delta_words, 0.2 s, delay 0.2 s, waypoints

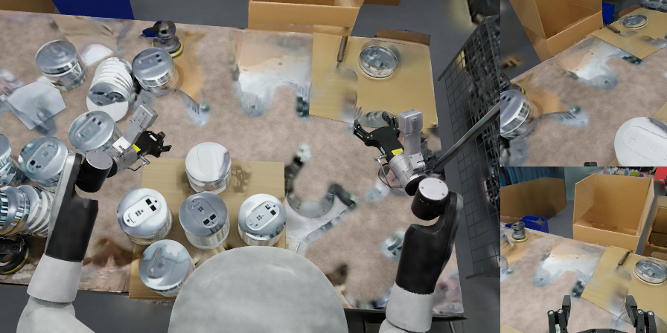R 325 891 509, -28 29 92, 95 -3 30, 69. L -225 993 515, 41 61 67, 76 17 -63, 0. Camera 1204, 2 92 40, 100 -2 0

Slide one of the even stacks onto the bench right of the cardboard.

L left 4 down 44 away 2 tipnear 7 cw 12 tipleft 13
